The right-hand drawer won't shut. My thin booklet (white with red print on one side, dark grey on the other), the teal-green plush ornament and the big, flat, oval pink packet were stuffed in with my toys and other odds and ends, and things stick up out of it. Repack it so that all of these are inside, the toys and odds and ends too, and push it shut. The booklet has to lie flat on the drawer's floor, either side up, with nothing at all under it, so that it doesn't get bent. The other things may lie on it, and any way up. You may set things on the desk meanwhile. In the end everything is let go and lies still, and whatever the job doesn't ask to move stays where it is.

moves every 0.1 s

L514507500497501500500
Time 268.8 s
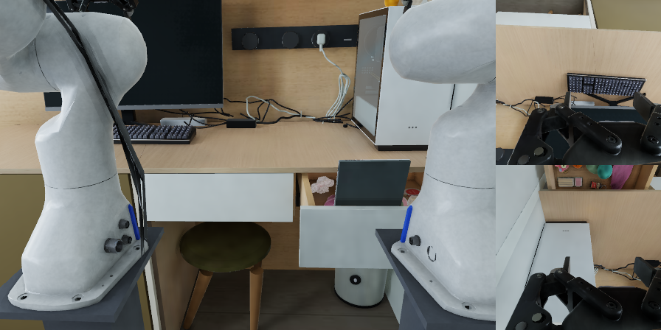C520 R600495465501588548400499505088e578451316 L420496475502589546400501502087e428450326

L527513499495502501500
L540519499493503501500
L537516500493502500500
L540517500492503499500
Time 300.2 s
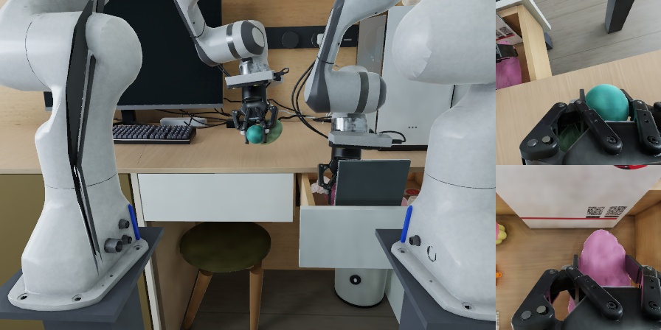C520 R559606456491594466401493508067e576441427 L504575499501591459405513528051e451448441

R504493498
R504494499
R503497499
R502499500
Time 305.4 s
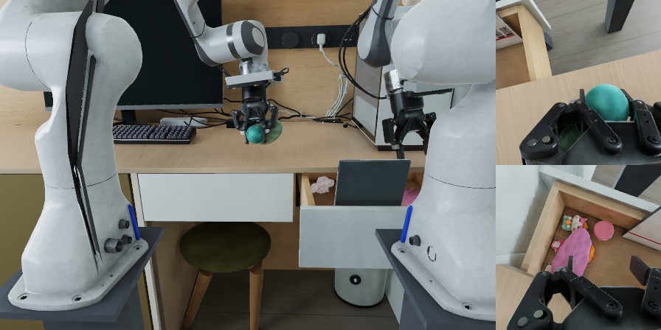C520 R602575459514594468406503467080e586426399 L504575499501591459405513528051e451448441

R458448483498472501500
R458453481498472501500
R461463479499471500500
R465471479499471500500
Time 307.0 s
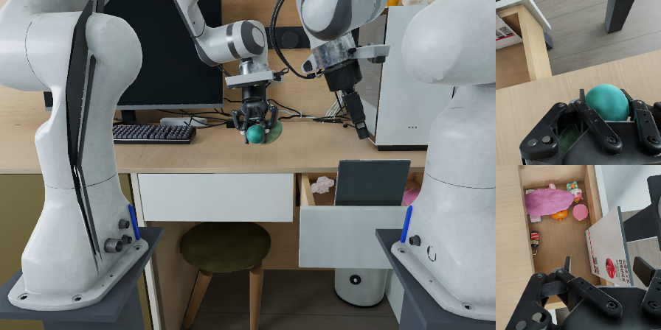C520 R566557444536593490479498402087e586424366 L504575499501591459405513528051e451448441

R490495487499491500500
R490495487499492500500
R491495487499492500500
R491495487499492500500
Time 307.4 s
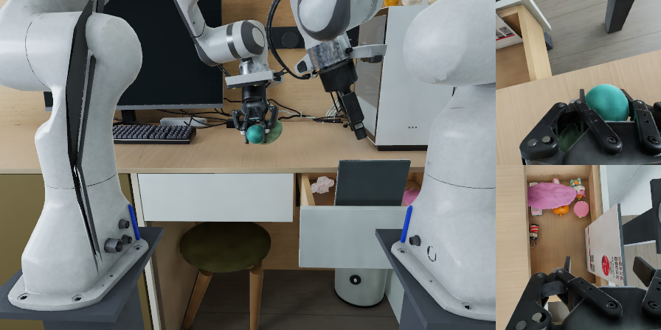C520 R563557443537592492487497401087e587424364 L504575499501591459405513528051e451448441

R490495487500492501500
R493495488500495501500
R495495490500497501500
R497496491
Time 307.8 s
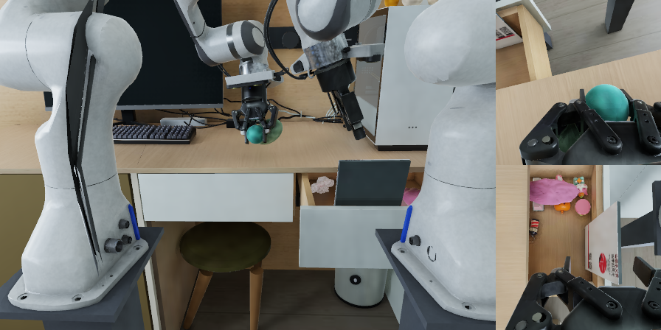C520 R561556442538592495493497400087e587425363 L504575499501591459405513528051e451448441

R498496492
R498497492
R498497492
R498497492
R498497492
R498497492
R498497492
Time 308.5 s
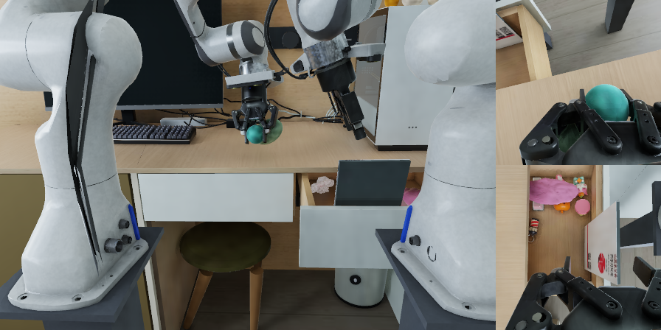C520 R561556441538593495494497400087e588425362 L504575499501591459405513528051e451448441

R498497494
R499498496
R499499498
R499499498
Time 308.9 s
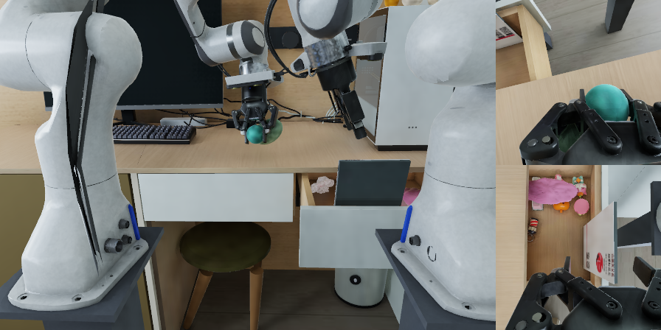C520 R561555440537593495494497400087e589425360 L504575499501591459405513528051e451448441

R499500498
R499500498
R499500498
R499500498
R499499498
R499499499
hold
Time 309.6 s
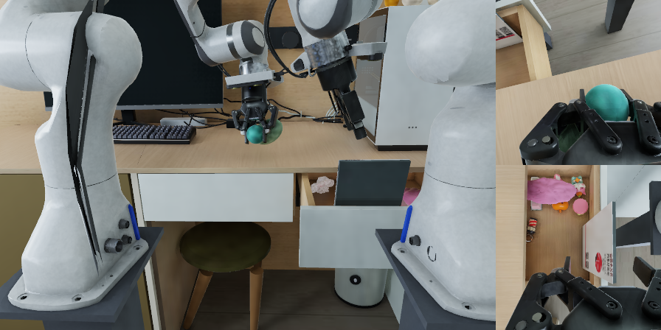C520 R561555440537593495494497400087e589425360 L504575499501591459405513528051e451448441

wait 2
R503510500
R508519500
R511529500
R514536502501500500500
R515537505
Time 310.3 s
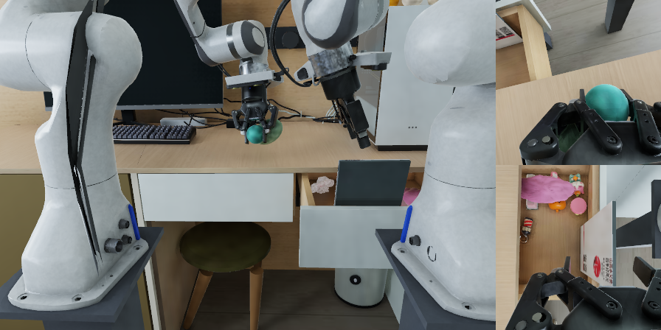C520 R563561438537593494495496400087e587425363 L504575499501591459405513528051e451448441

R515536506
R512531506502502499500
R510528506502502499500
R508522506503502500500
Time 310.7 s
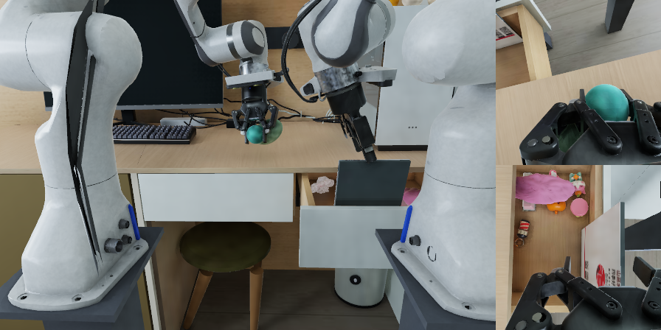C520 R567568438537593494495496400087e584424368 L504575499501591459405513528051e451448441

R506519505
R504514505
R503510505
R502507505502501500460
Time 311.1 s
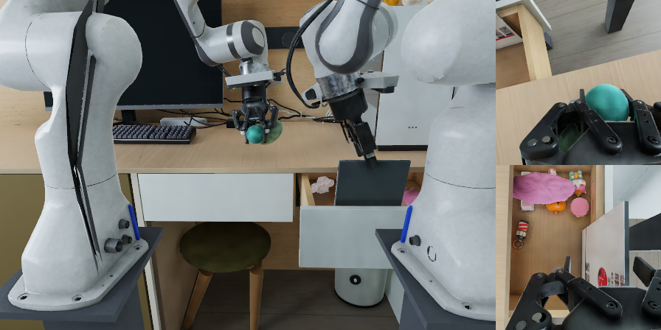C520 R568571438537593495495497400085e583423371 L504575499501591459405513528051e451448441

R502506505502501500460
R502506505502501500460
R502506505502501500460
R502506505502501500460
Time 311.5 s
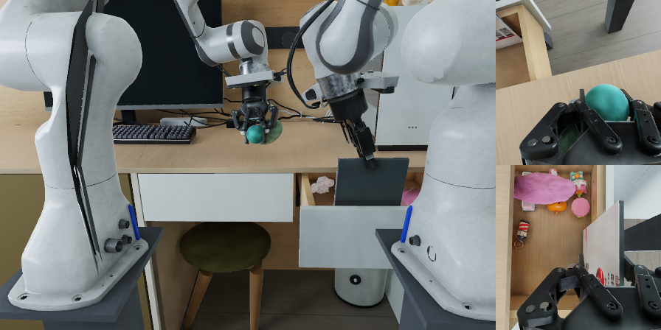C520 R568571438537593496495497400048e583423371 L504575499501591459405513528051e451448441

R501506504501501500460
R501505503501501500460
R500503502500501500468
R500501502500501500479
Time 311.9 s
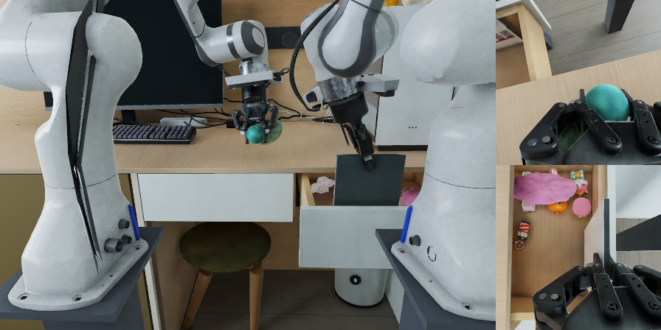C520 R568573439537593496494498400012e582423373 L504575499501591459405513528051e451448441

R499500502500500500489
R499500501500500500490
R499500501500500500491
R499500501500500500491
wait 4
R500477506
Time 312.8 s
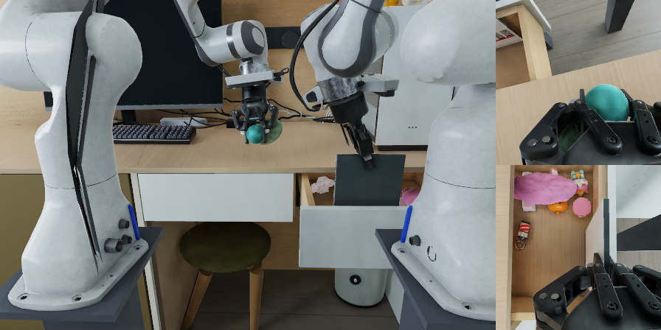C520 R568573439537593496494498400010e582423372 L504575499501591459405513528051e451448441

R500454510
R500432515499504501491
R499418516499506502491
R498417517497512505491
